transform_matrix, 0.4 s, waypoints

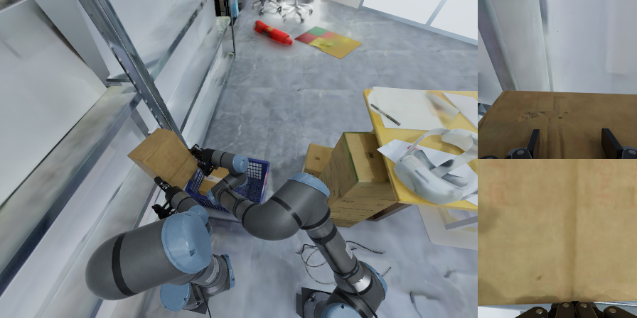R 567 402 586, 25 95 -17, 5 16 99, 0. L 381 475 588, 50 82 -27, 9 26 96, 62. Camera 83 -4 1328, 52 16 -84, 16 -98 -8
right matrix: -0.966 0.053 0.252 0.567 0.257 0.162 0.953 0.402 0.010 0.985 -0.170 0.586; gripper: 0.000
left matrix: -0.859 0.092 0.504 0.381 0.509 0.258 0.821 0.475 -0.055 0.962 -0.268 0.588; gripper: 0.062

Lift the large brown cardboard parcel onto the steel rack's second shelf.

right matrix: -0.979 -0.004 0.205 0.557 0.205 0.000 0.979 0.480 -0.003 1.000 0.001 0.579
left matrix: -0.859 0.033 0.511 0.387 0.511 0.114 0.852 0.538 -0.030 0.993 -0.115 0.582
